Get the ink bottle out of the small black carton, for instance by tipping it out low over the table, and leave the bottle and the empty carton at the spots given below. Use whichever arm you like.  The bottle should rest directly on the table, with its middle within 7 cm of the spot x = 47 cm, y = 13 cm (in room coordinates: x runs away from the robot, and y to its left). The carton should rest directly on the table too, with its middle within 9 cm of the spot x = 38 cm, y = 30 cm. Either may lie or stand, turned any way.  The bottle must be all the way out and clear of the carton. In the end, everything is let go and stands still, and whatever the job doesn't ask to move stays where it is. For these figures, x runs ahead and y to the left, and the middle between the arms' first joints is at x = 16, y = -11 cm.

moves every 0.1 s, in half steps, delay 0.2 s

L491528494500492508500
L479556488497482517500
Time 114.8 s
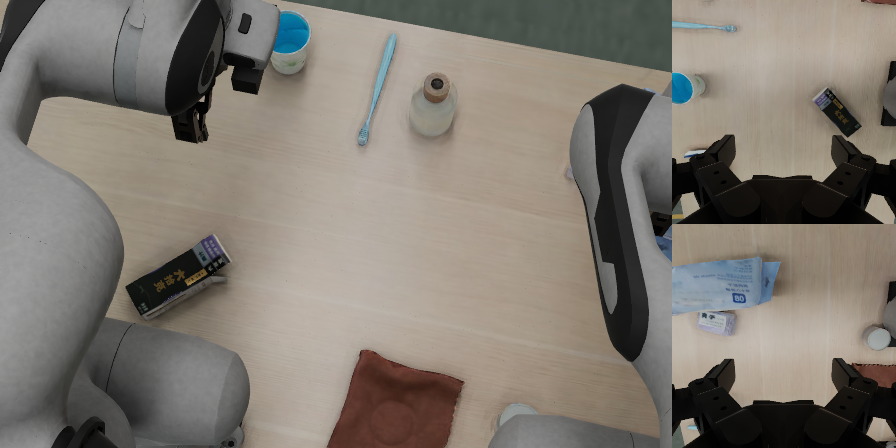C571 R588758350500600499475499403085e561674235 L465758378499600500479500402085e440674262

L477568488498482519500
L480562492497482517500
L477558488498480519500
L481556485497482517500
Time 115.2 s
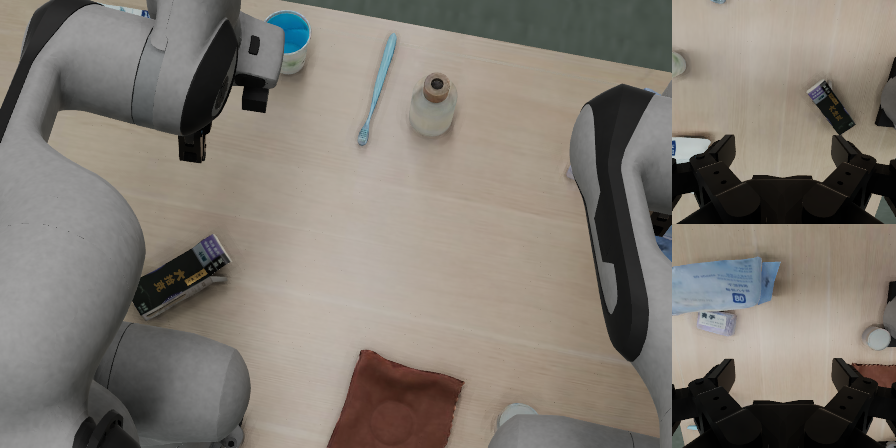C571 R588758350500600499475499403085e561674235 L461768375489599497490496401085e443673264

L483560485499482516500
L480560481498480519500
L482556481498482519500
L486556482499482516500
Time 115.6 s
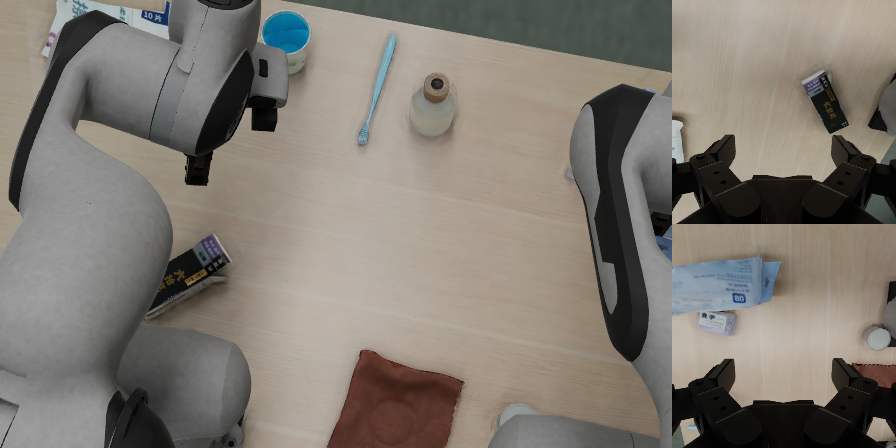C571 R588758350500600499475499403085e561674235 L457779371478597493505494400085e448671268

L484554479500480518500
L483554475498482519500
L489554474497482517500
L486554470498480519500
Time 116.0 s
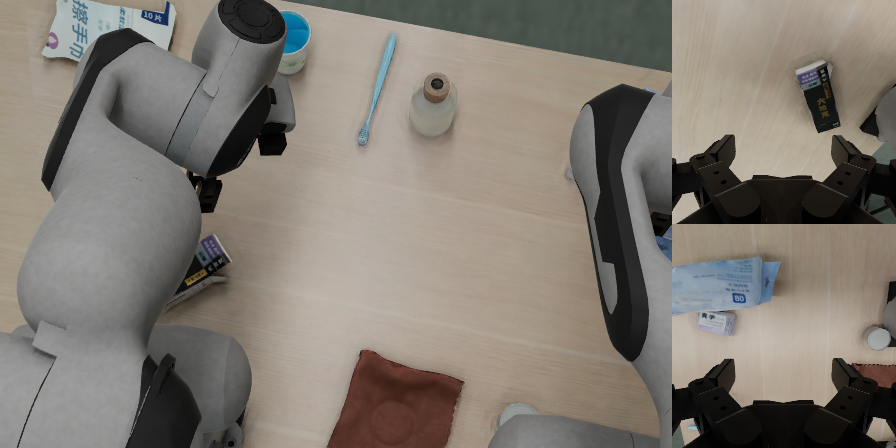C571 R588758350500600499475499403085e561674235 L454791366467593487520493402085e452669275

L488552470497482517500
L490552467497482517500
L490546467499482516500
L489546465497484517500
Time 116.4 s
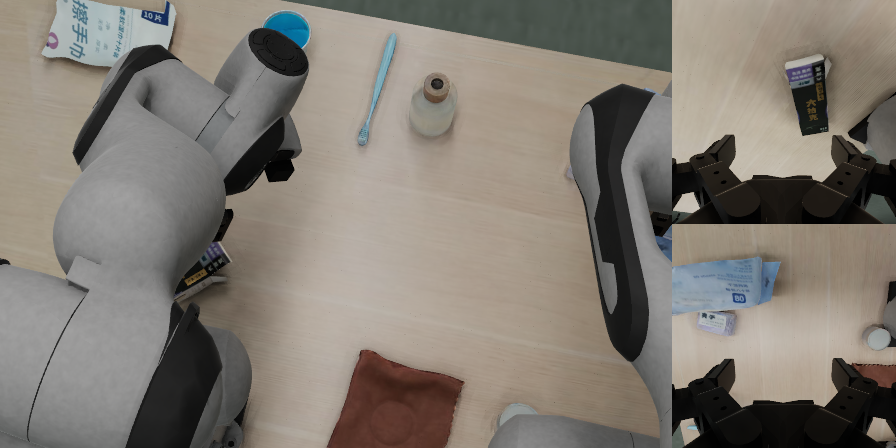C571 R588758350500600499475499403085e561674235 L451800360458589480532494405085e455667284

L497530482500492508500
L497520486499492506500
L497516484500492508500
L496522478498492511500
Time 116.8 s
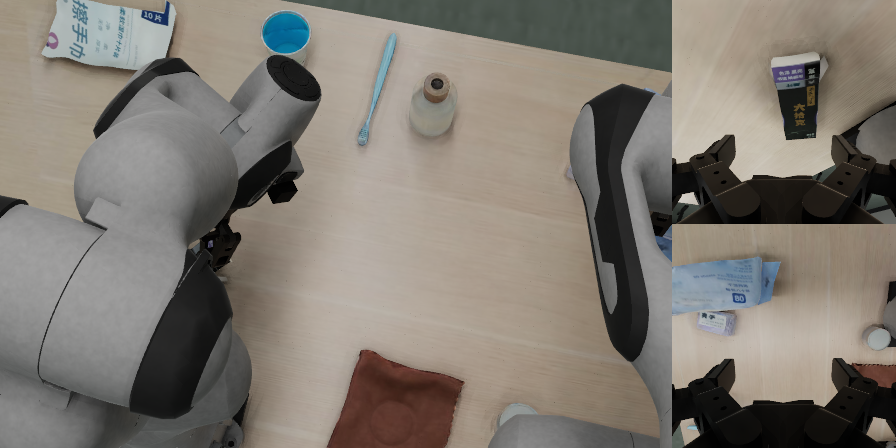C571 R588758350500600499475499403085e561674235 L450809354452584474543497410085e456666294

L497520484499492506500
L496514491499494504500
L498510492499496504500
L500512490499496506500
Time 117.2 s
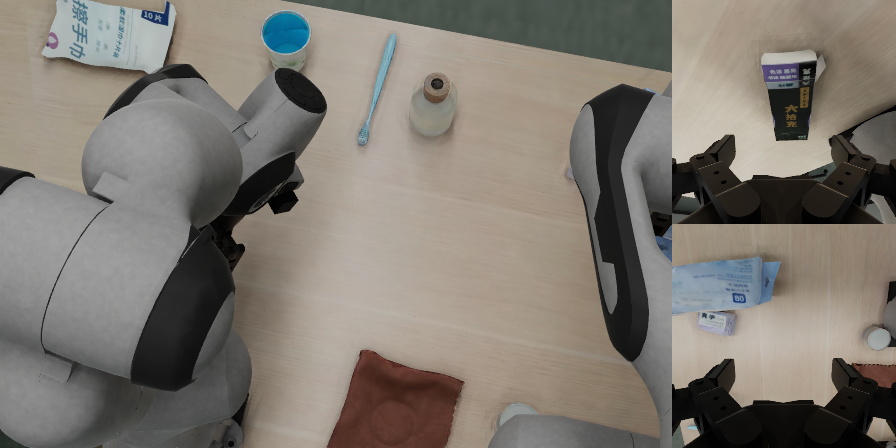C571 R588758350500600499475499403085e561674235 L449812350450581471548498412085e457666299

L500510490499496504500
L498510492499496504500
L497508494
L500504498
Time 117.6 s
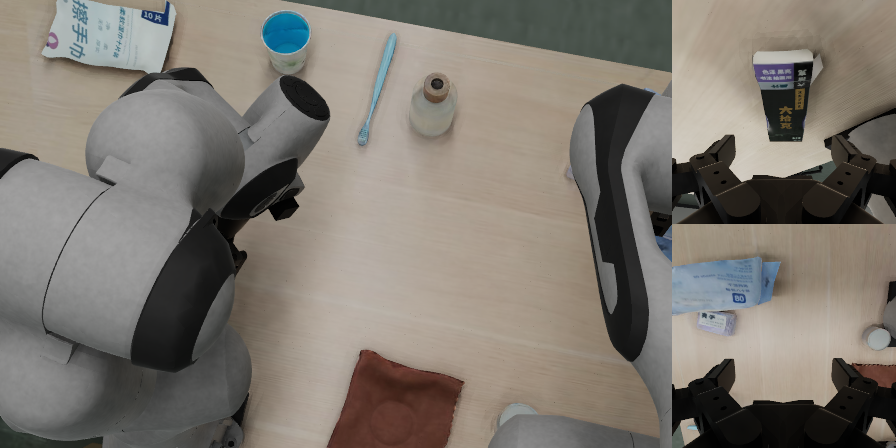C571 R588758350500600499475499403085e561674235 L449814348448580469551499414085e457667302

hold
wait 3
L489526494
L479546488
L477556484
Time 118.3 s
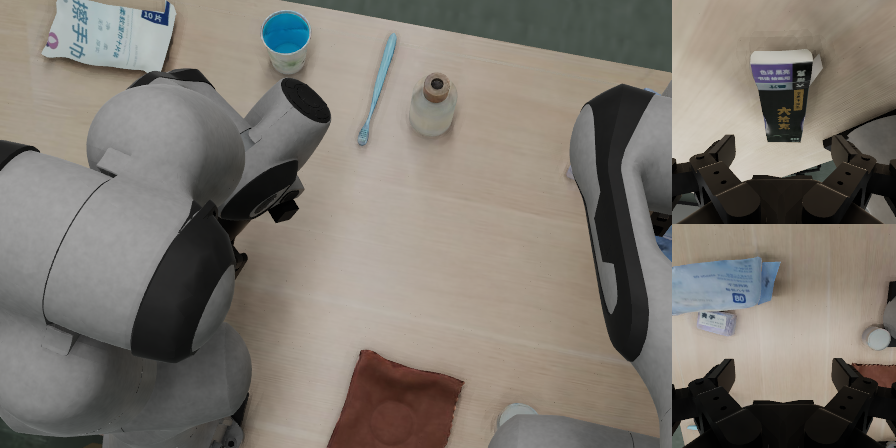C571 R588758350500600499475499403085e561674235 L448815347447579468552500414085e457667304

L484538493
L487522498502500502492
L489522496500500500492
L489524494500500500494
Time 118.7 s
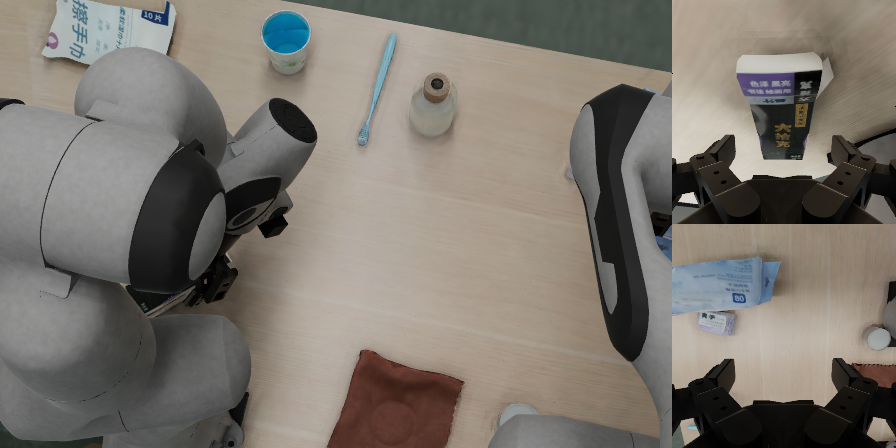C571 R588758350500600499475499403085e561674235 L444824345447579468552500415084e454669316

L489520496
L492514500
L495514497
L493514495
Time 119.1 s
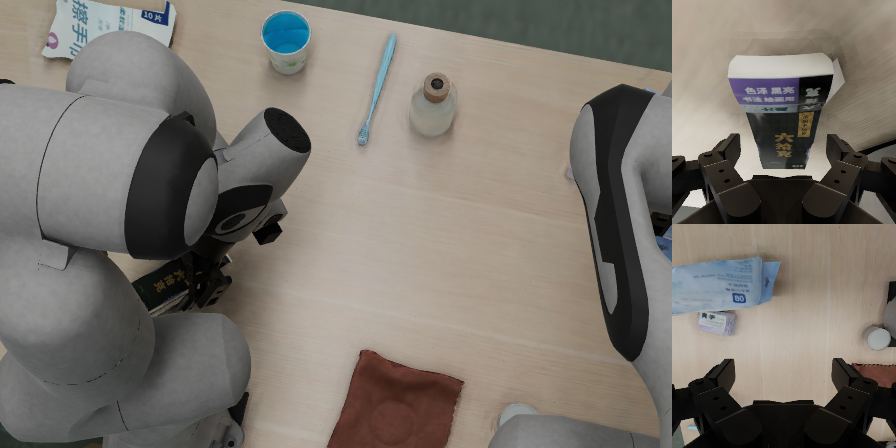C571 R588758350500600499475499403085e561674235 L442827344447579468552500415077e452670321

L493514497
L494510499500500498460
L498506500500500498460
L498502500500500500460
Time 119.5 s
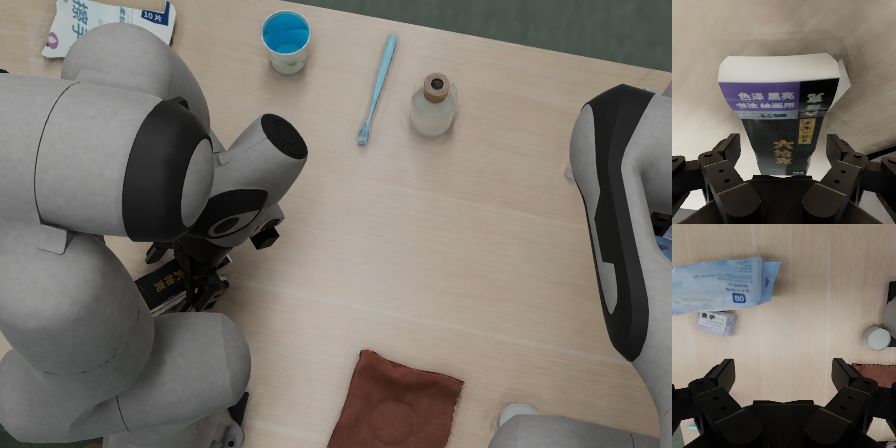C571 R588758350500600499475499403085e561674235 L441830343447579468552500415077e451671324

L500500500500500500460
L500500500500500500460
L500502500500500500460
L500502500500500500460
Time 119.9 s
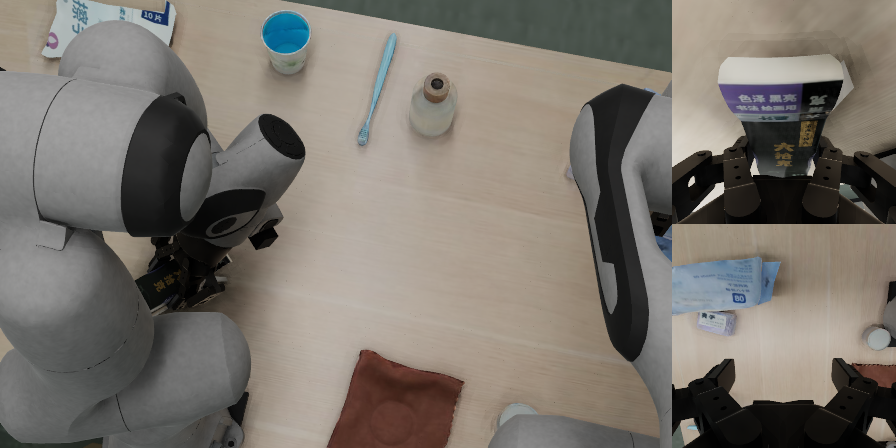C571 R588758350500600499475499403085e561674235 L441830343448579468552500415049e451671325

L501482506498502502460
L501462514497506505490
L506450540496516511490
L511454557494524513490
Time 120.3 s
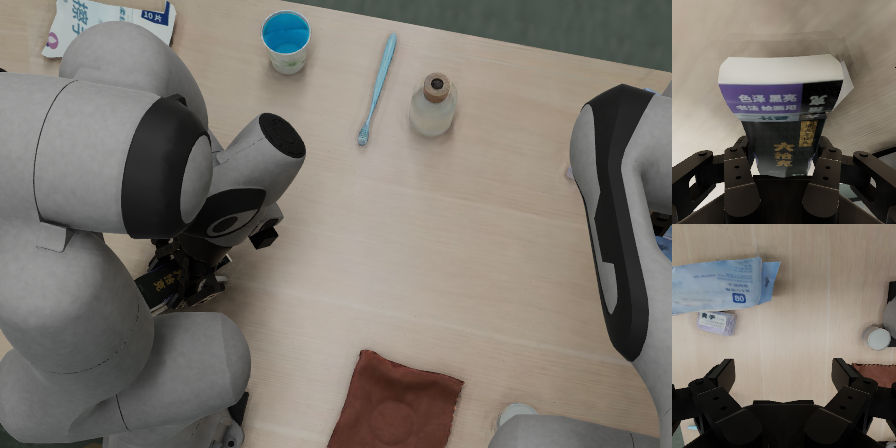C571 R588758350500600499475499403085e561674235 L441830343447579468552500414048e451671325

L512478540494514509490
L508488543492514514490
L508492549491522518490
L513494544495518515490
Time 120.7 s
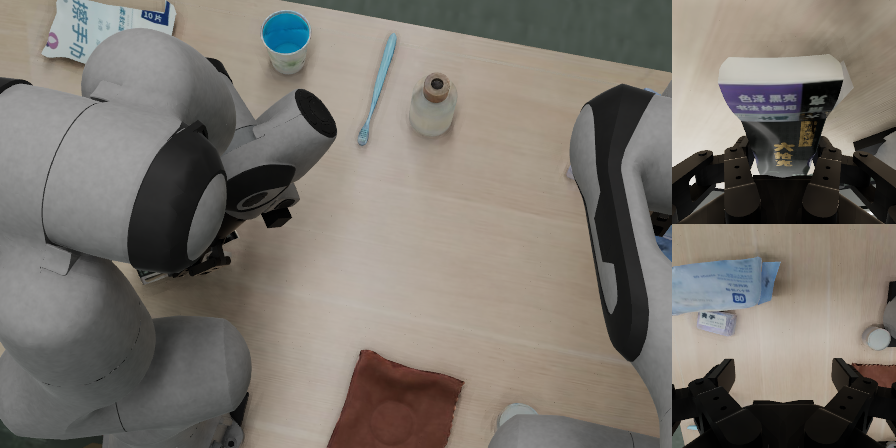C571 R588758350500600499475499403085e561674235 L443821352437573473540500408048e454670321

L516494538495512517490
L502490532494514520490
L510490541496514519490
L516492529496510519490
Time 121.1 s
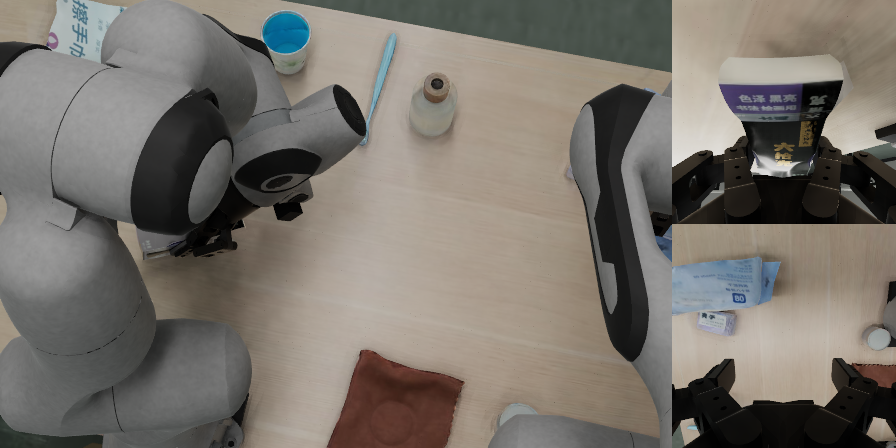C571 R588758350500600499475499403085e561674235 L444819361426564478528499404048e455674330

L508490521496508521490
L510490522496508521490
L509496513498504513490
L503492507496500521490
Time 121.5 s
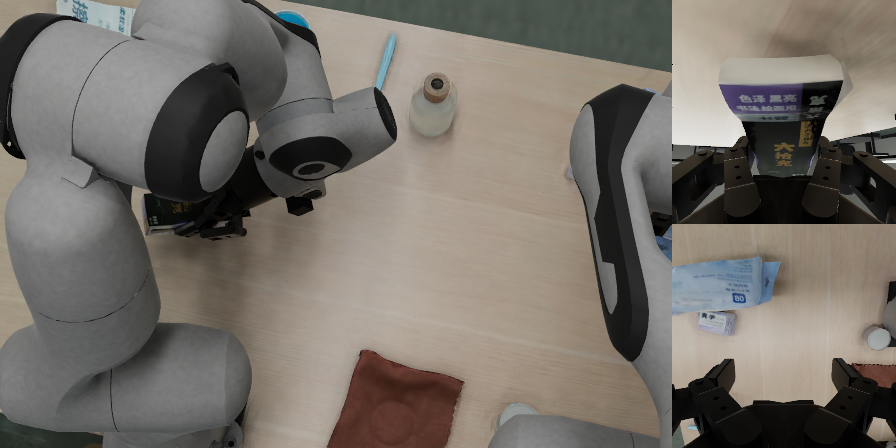C571 R588758350500600499475499403085e561674235 L447818366417552482521500402048e458679339

L507486505494500530490
L520488506493502538490
L524492506495500538490
L507490505496498523490
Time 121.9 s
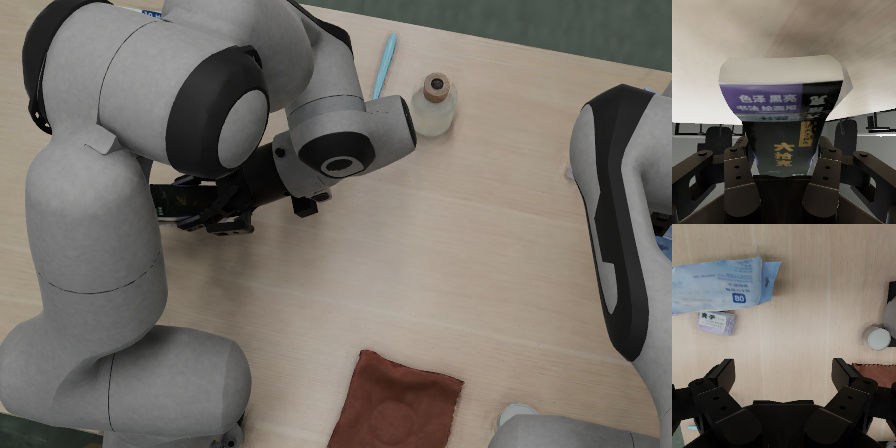C571 R588758350500600499475499403085e561674235 L448816368409537482519500402048e462685346

L503498506497498507490
L496496503
L498494498
hold
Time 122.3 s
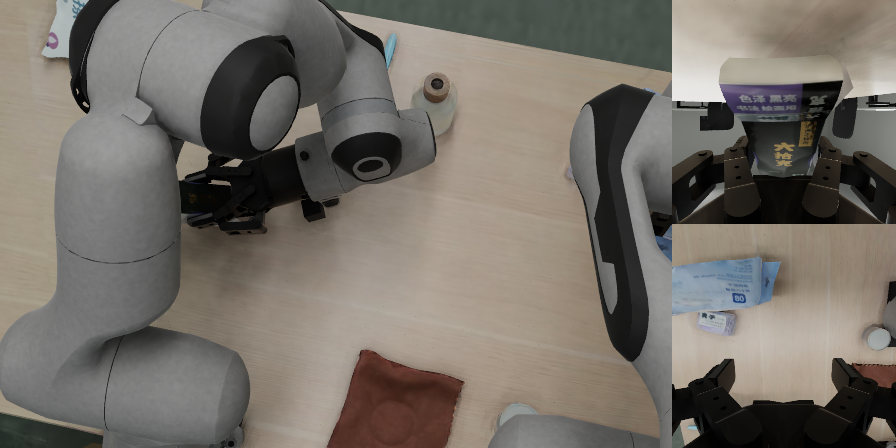C571 R588758350500600499475499403085e561674235 L451815369405524481519500402048e468693353

hold
hold
hold
L479506496504500487490
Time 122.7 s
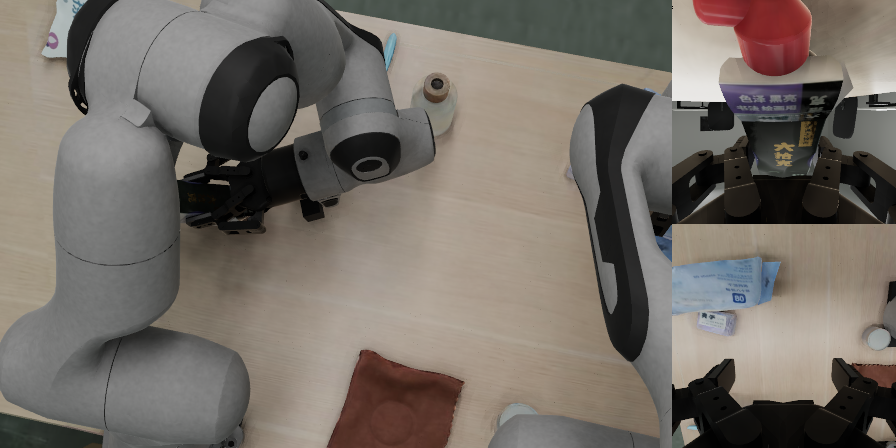C571 R588758350500600499475499403085e561674235 L450815368405524481519500402048e468692353

L458512492507500472490
L435522488507500462490
L428528488507500462490
L434530486507502464490
